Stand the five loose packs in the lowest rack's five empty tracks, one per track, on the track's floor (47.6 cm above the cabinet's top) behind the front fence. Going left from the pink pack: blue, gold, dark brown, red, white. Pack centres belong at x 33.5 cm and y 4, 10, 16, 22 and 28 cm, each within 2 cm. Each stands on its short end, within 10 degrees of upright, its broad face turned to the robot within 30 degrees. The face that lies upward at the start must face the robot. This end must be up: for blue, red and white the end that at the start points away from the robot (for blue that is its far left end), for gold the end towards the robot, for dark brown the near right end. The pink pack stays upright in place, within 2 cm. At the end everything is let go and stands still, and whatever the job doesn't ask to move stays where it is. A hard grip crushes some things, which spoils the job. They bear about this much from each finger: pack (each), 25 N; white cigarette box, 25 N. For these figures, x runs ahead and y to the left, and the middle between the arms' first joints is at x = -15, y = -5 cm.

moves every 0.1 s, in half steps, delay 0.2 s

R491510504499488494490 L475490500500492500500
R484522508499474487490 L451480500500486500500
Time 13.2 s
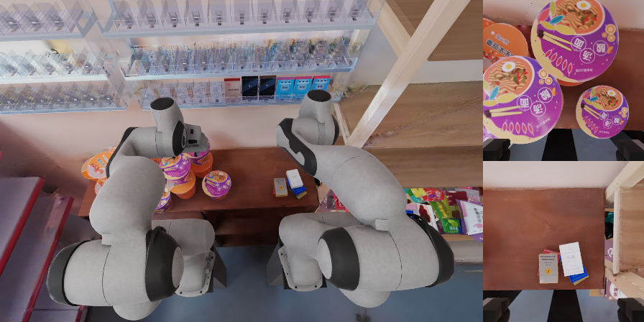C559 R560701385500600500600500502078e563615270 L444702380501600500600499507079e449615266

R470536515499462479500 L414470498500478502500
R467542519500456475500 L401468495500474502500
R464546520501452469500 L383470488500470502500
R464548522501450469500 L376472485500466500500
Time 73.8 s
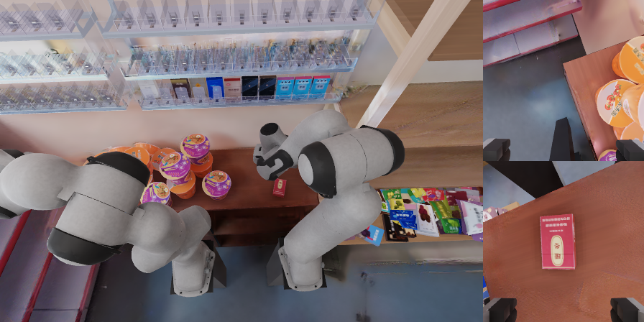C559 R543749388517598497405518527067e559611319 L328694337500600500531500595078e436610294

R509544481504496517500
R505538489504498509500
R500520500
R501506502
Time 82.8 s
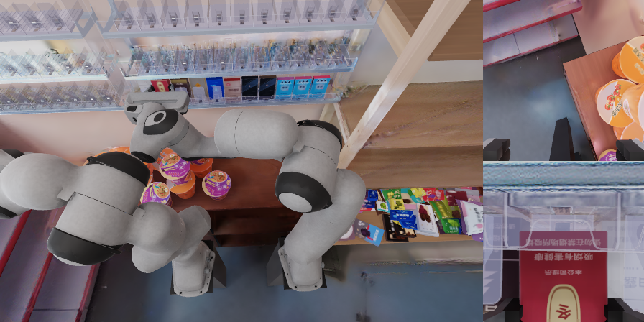C559 R434642414502500600400502502050e539614317 L328694337500600500531500595078e436610294

R498506501
R498504501
hold
hold
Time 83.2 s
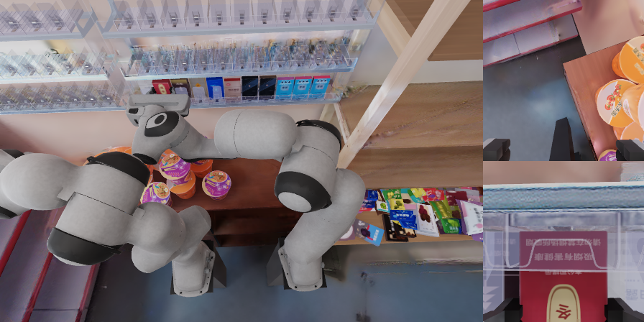C559 R434644414502500600400500502050e539614317 L328694337500600500531500595078e436610294

hold
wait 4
R500502502500498500517
R500502500500498500517
R502500500500500500510
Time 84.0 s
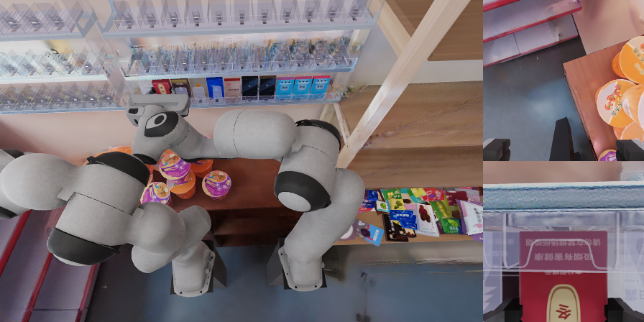C559 R434645414502499600400500502054e539614317 L328694337500600500531500595078e436610294

R502494499
R500496498
hold
R502498482
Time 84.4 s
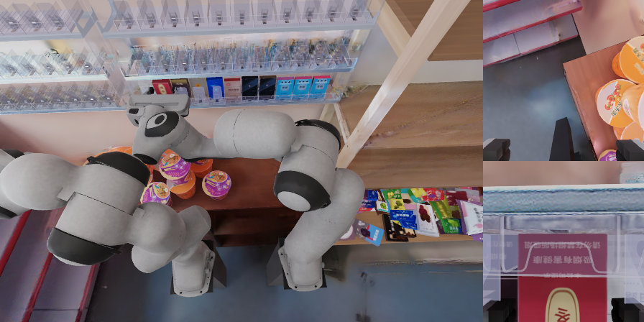C559 R434645415502499600400500502068e539614317 L328694337500600500531500595078e436610294

R503496464
R503494437
R505496427
R506496432
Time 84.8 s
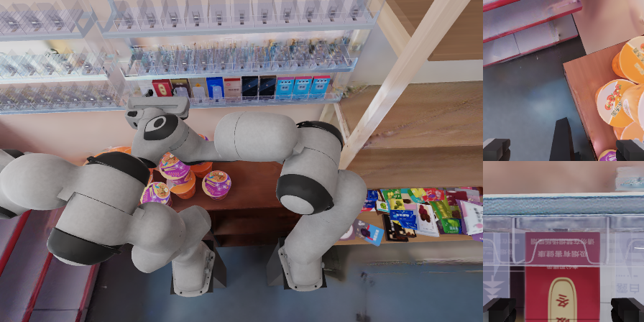C559 R434644410501500600400500501068e540613315 L328694337500600500531500595078e436610294

R504496439
R502496457
R502498467
R503500488
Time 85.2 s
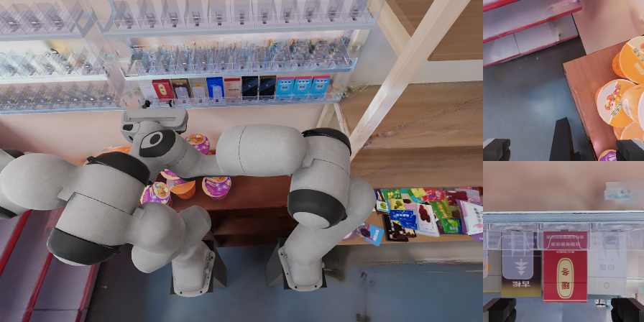C559 R434643396501499600400500501068e543611308 L328694337500600500531500595078e436610294

hold
hold
hold
hold
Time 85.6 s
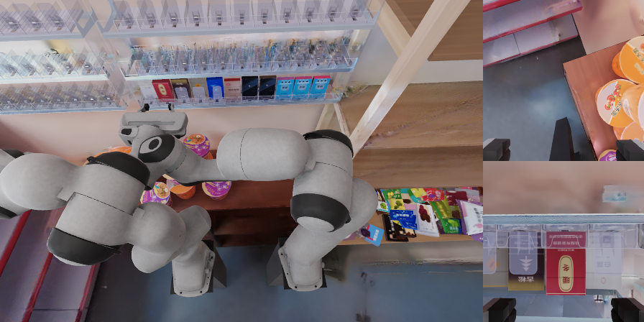C559 R434643393502499600400500502068e543611307 L328694337500600500531500595078e436610294

hold
hold
hold
hold
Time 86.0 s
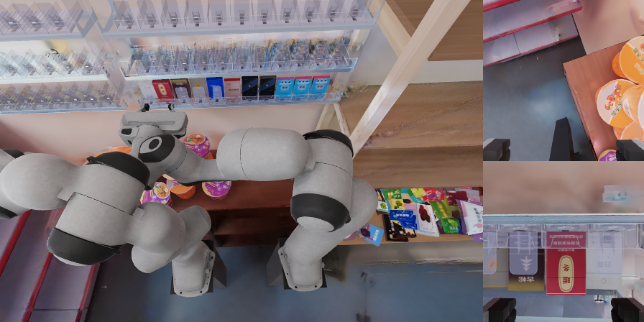C559 R434643393502499600400500502068e543611307 L328694337500600500531500595078e436610294

hold
hold
hold
hold
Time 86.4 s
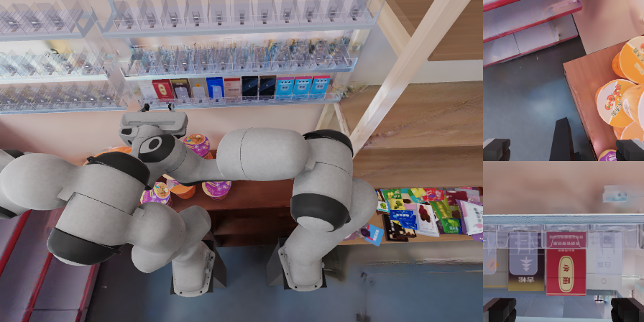C559 R434643393502500600400500502068e543611307 L328694337500600500531500595078e436610294

hold
hold
hold
hold
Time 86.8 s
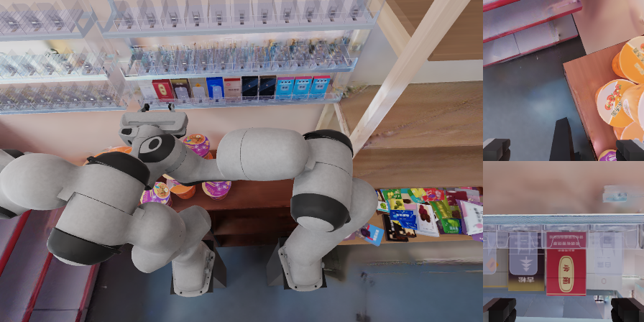C559 R434643393502500600400500502068e543611307 L328694337500600500531500595078e436610294

done
